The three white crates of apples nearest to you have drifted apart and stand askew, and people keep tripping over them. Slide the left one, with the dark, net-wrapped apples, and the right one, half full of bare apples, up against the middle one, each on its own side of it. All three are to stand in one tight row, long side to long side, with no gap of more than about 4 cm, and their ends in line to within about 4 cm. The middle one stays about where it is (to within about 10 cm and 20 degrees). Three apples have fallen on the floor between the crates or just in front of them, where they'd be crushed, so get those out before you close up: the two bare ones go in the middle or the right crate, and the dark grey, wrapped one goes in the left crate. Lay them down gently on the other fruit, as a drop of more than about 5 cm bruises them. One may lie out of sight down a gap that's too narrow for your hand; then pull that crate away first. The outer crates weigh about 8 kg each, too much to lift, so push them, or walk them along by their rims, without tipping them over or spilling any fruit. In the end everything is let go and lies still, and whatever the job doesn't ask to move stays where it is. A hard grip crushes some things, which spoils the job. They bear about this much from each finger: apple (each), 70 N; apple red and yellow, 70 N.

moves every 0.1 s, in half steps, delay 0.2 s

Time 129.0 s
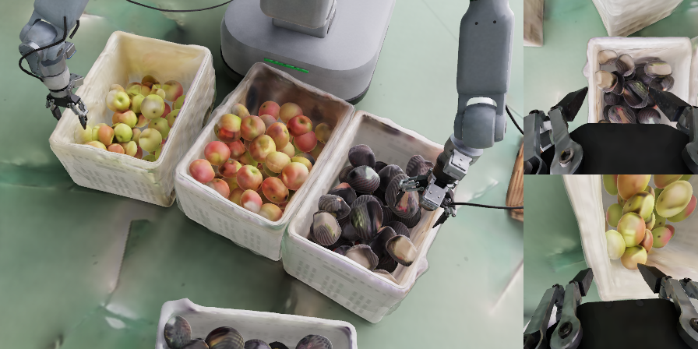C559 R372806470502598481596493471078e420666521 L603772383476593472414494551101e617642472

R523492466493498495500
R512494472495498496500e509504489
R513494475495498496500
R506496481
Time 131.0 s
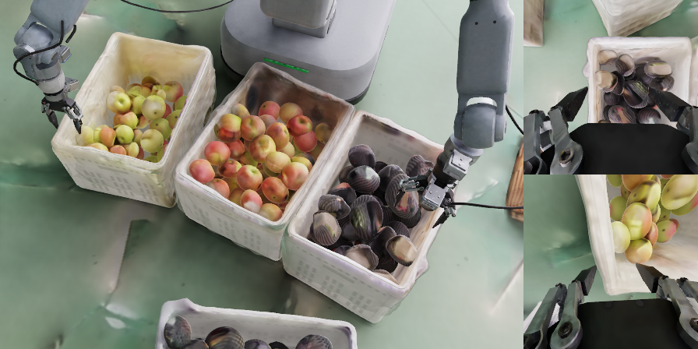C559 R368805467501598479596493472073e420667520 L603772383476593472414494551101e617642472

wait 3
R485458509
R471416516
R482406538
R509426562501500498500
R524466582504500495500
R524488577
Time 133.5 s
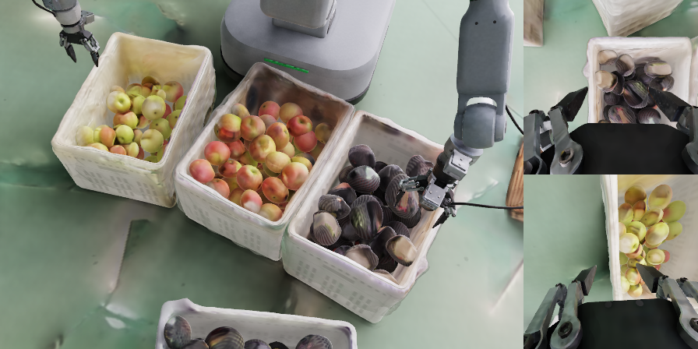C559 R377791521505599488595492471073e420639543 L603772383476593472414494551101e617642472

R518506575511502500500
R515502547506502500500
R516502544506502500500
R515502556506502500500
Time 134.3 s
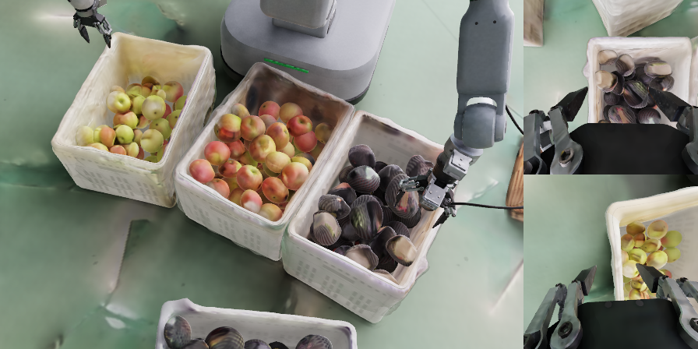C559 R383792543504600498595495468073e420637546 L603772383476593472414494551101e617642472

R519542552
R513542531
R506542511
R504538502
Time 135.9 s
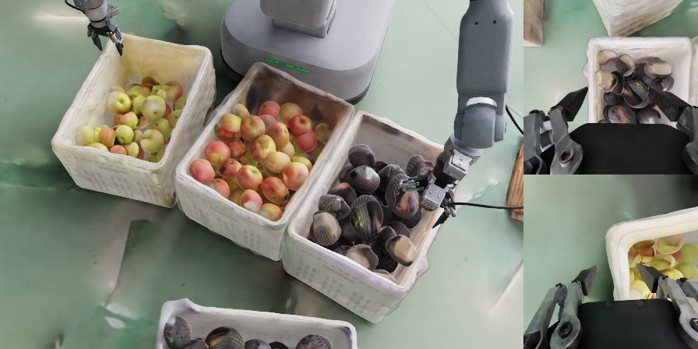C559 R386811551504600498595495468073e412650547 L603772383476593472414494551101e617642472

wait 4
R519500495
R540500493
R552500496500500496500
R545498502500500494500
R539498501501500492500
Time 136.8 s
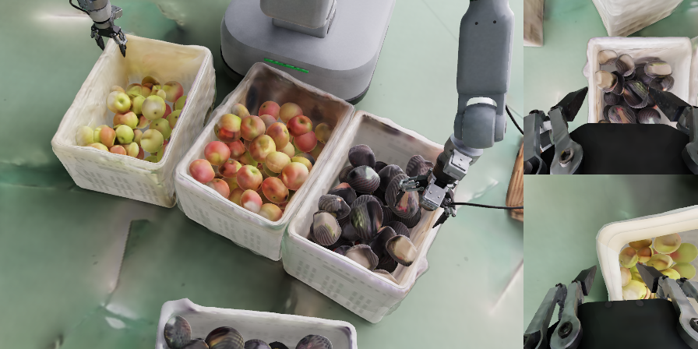C559 R390811550504600498595495468073e412649547 L603772383476593472414494551101e617642472

R550498499500500489500
R555500497499502487500
R560500497499502487500
R564500497500500485500
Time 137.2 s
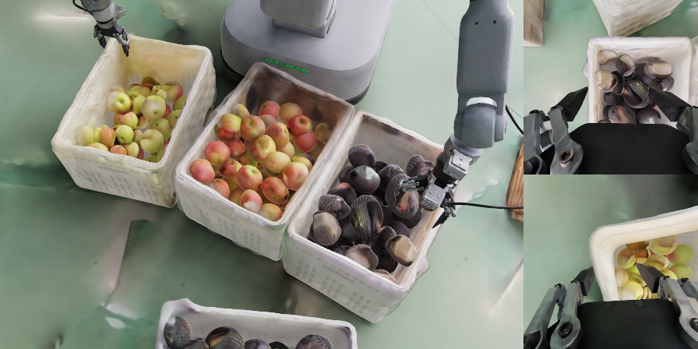C559 R391811550504600498595496468075e413649547 L603772383476593472414494551101e617642472

R567500496498500484500
R569500496498502484500
R573498496497502486500
R573498496497502486500
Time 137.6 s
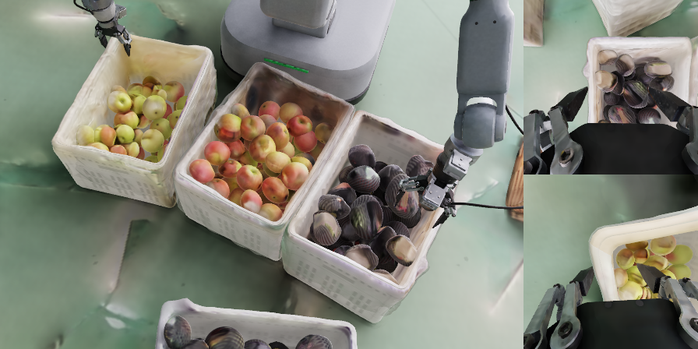C559 R392811551505600499594495468077e413648547 L603772383476593472414494551101e617642472

R573496496497502486500
R573496496497502486500
R574496494497500488500
R572496494497500488500
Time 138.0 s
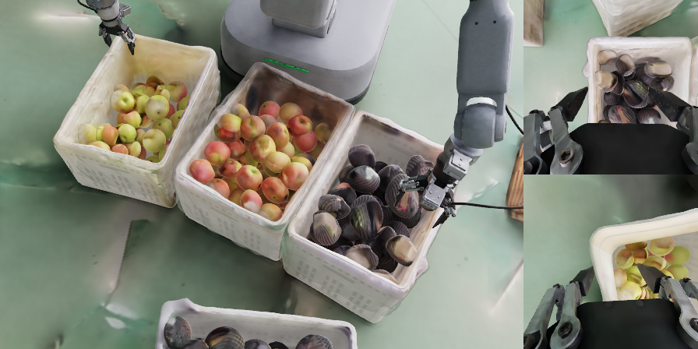C559 R396810552506600499594494466077e413647547 L603772383476593472414494551101e617642472

R575494497497502486500
R575494497497502488500
R574494499497502488500
R575494497497502488500
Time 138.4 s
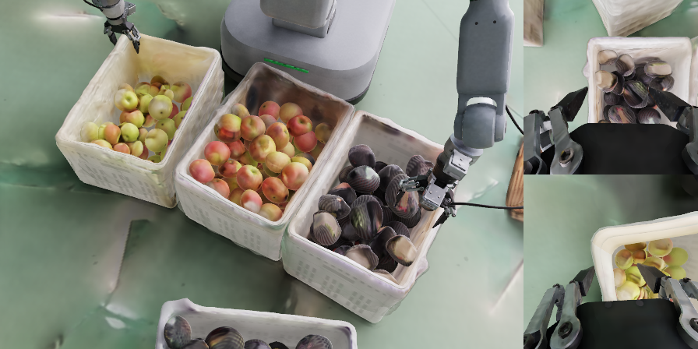C559 R400809554506600498594494466077e414646547 L603772383476593472414494551101e617642472

R575494497497502488500
R574494494497502488500
R574492494497500488500
R576492495497500488500
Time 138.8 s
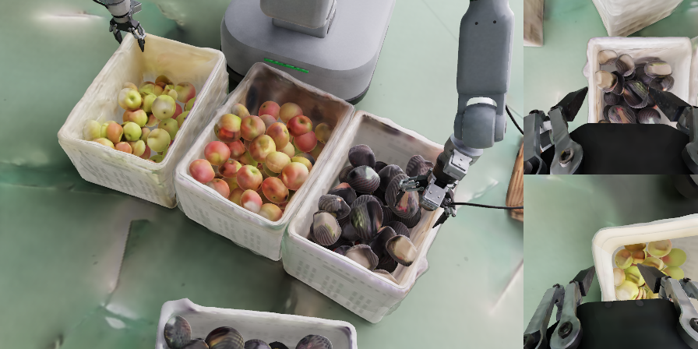C559 R404809555506600497593494464077e415644547 L603772383476593472414494551101e617642472

R575492497497500488500
R588490498495502485500e505488509
R589490501497502486500
R605488499496502483500e505486509
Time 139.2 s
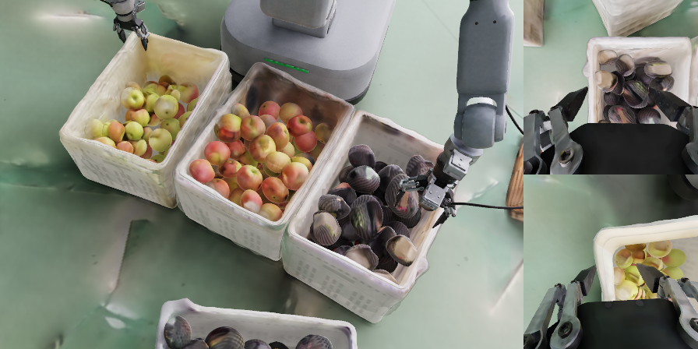C559 R406808556505600497593495464075e415644548 L603772383476593472414494551101e617642472

R608486502497502481500e506486507
R602486504499502482500
R635482505497502477500e508482506
R611486510499502482500
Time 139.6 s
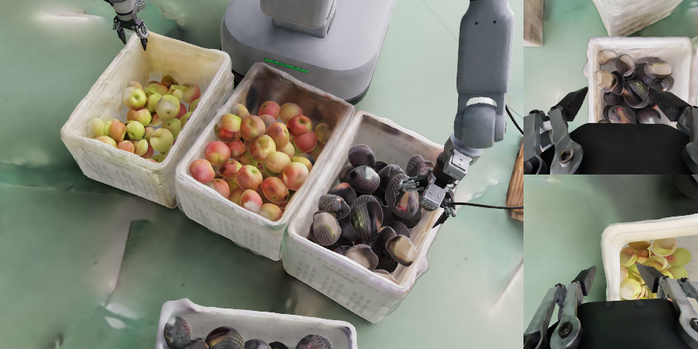C559 R409807555504600496593495463074e415643548 L603772383476593472414494551101e617642472

R650480509497502475500e510482507
R613486515500502480500
R617486506498502480500
R602488510499502482500
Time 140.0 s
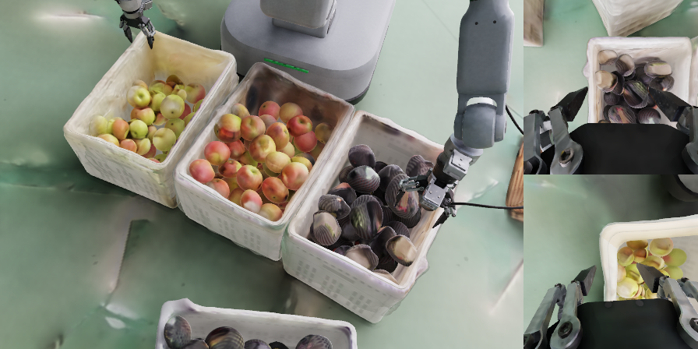C559 R413806556504600495592494462074e416641549 L603772383476593472414494551101e617642472

R584492503499502487500
R576492500498500488500
R579490498497500486500
R597488497498500484500
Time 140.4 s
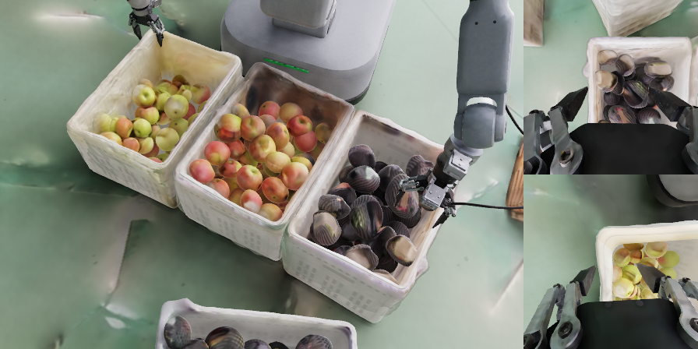C559 R418805558505600495591493460075e417640549 L603772383476593472414494551101e617642472

R594488498498500484500e505494498
R610484496497500481500e507492499
R614484498498500480500e506490500
R617482500500500480500e506490500
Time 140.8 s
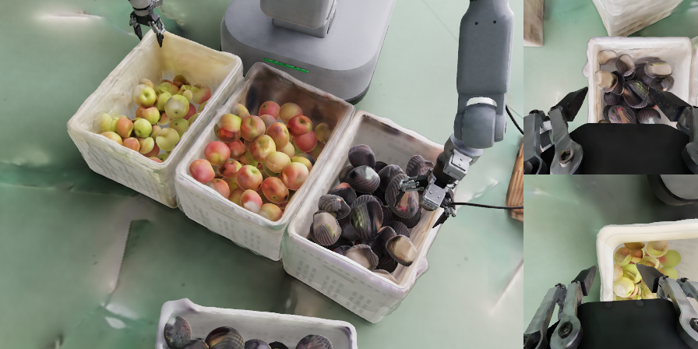C559 R419805557504600494591494460074e417640549 L603772383476593472414494551101e617642472

R604484505499500482500
R612484502498500480500e506492502
R574490514501500487500
R532498511501500492500
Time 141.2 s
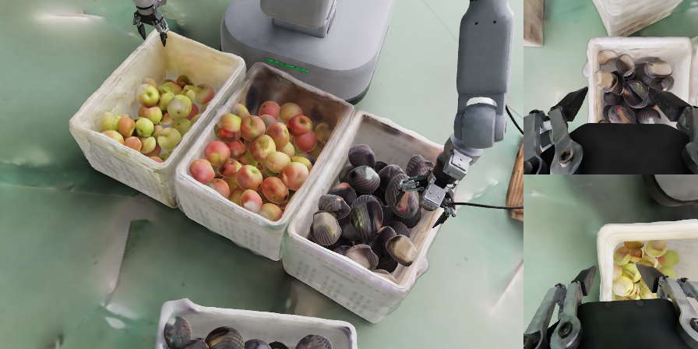C559 R426804558506600494591492459076e417640549 L603772383476593472414494551101e617642472

R518500514502500494500
R509502515503500497500
R504504517
R498502514503500499500
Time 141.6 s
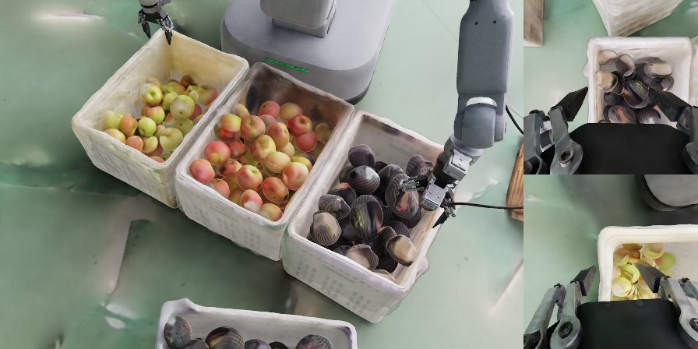C559 R427804559507600494591491459075e417639549 L603772383476593472414494551101e617642472

R491502511504500502500
R488502512
R487502514501500503500
R489502515
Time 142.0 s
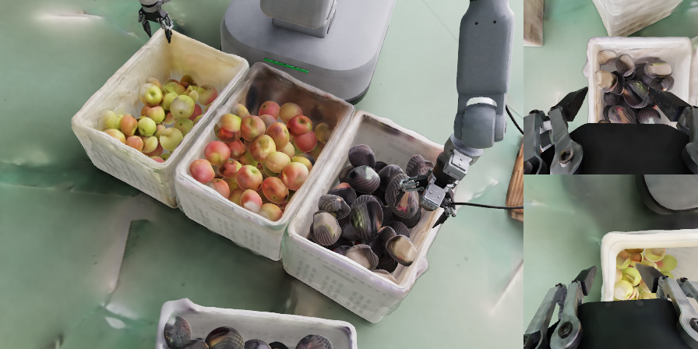C559 R426804561506600495591492458073e417640549 L603772383476593472414494551101e617642472

R495500511
R499500508
R503500508
R504500510
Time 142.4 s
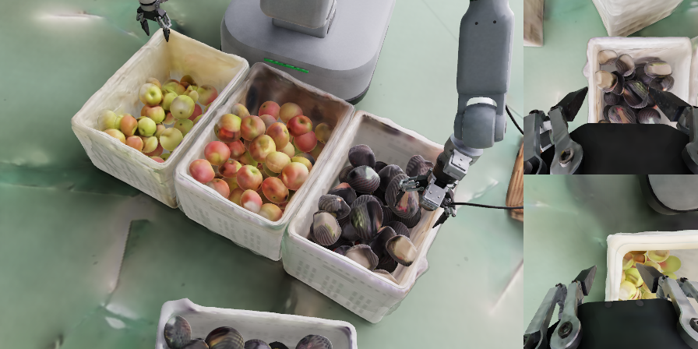C559 R424805563505600495591493458073e416641549 L603772383476593472414494551101e617642472

R500500500
R500500500
hold
hold
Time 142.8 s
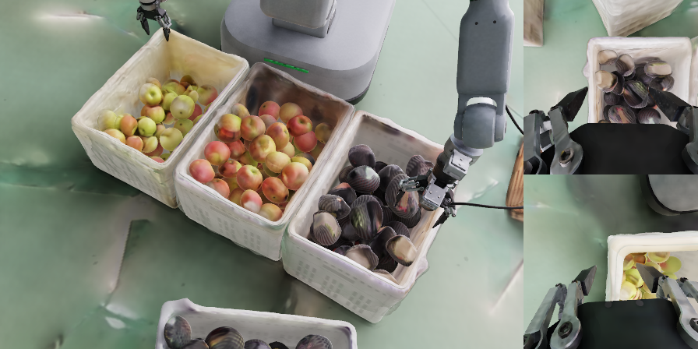C559 R424805564505600496591493458073e417640549 L603772383476593472414494551101e617642472

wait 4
R497456503
R496412505
R497392503499500502514
R501392503499502502511
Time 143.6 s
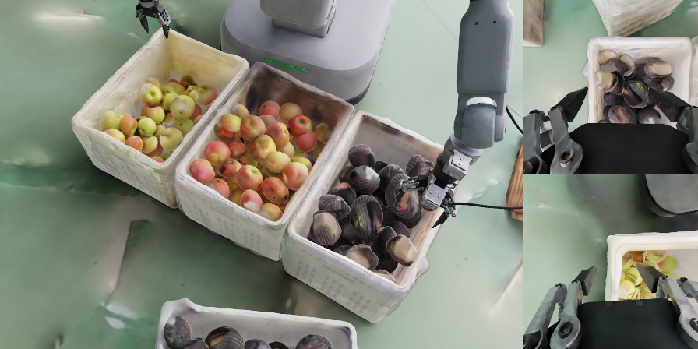C559 R423796564506600495591493459073e424633548 L603772383476593472414494551101e617642472

R501394503500502500524
R501394503500500500518
R499438502499500502512
R499480502
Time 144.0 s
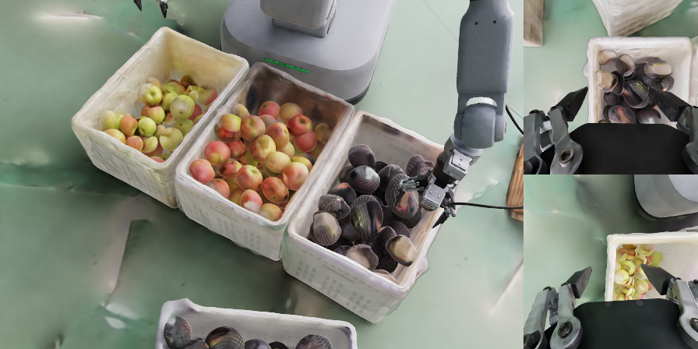C559 R424774564506600495591492459098e441617547 L603772383476593472414494551101e617642472

R504500502
hold
hold
hold
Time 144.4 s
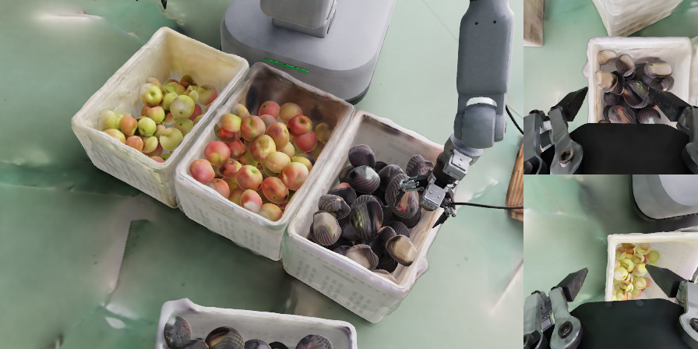C559 R424772564505600495591493459101e448613548 L603772383476593472414494551101e617642472

hold
hold
hold
hold
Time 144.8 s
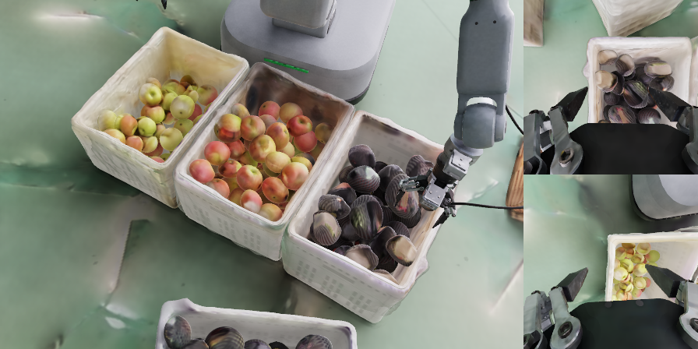C559 R424772564505600495591493459101e448613548 L603772383476593472414494551101e617642472

hold
hold
hold
hold
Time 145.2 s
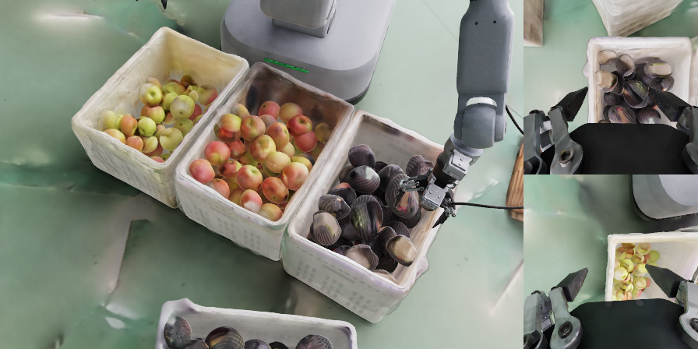C559 R424772564505600495591493459101e448613548 L603772383476593472414494551101e617642472

hold
hold
hold
hold
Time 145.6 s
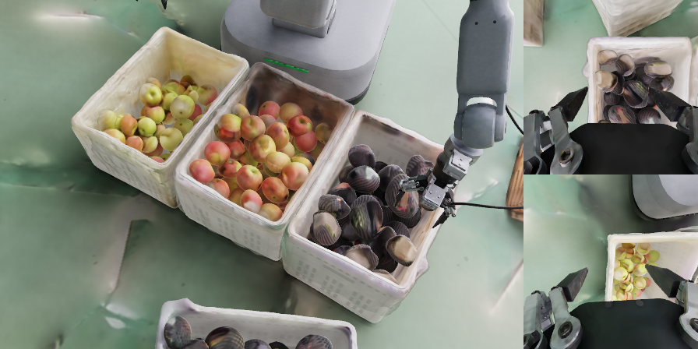C559 R424772564505600495591493459101e448613548 L603772383476593472414494551101e617642472

done
